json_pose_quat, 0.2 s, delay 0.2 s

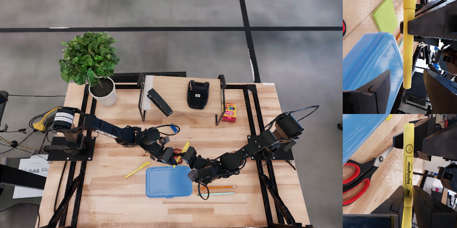R -63 -45 114, 45 77 -46, 23 39 89, 8. L -97 -6 115, -47 -76 -45, -24 -38 89, 32. Camera -291 14 1051, 42 -1 -91, -1 -100 1
{"right": {"position": [-0.063, -0.045, 0.114], "rotation": [0.138, 0.225, 0.823, 0.503], "gripper": 0.008}, "left": {"position": [-0.097, -0.006, 0.115], "rotation": [0.504, 0.819, -0.235, -0.142], "gripper": 0.032}}

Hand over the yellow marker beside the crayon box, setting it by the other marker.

{"right": {"gripper": 0.000}, "left": {"position": [-0.099, -0.011, 0.112], "rotation": [0.504, 0.820, -0.233, -0.142]}}
